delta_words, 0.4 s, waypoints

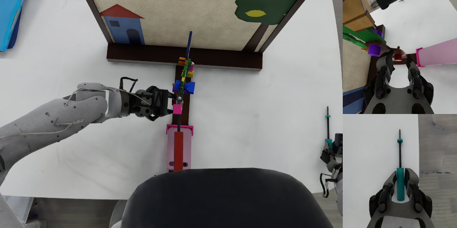R 532 1053 75, 5 69 73, 100 -1 -7, 21. L 1 926 187, 87 49 9, -5 28 -96, 32. Camera 1072, 0 99 17, 100 0 0

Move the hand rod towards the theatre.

R left 4 up 9 near 3 tipnear 1 tipleft 1 close 21 L left 10 up 5 near 1 tipaway 0 open 1
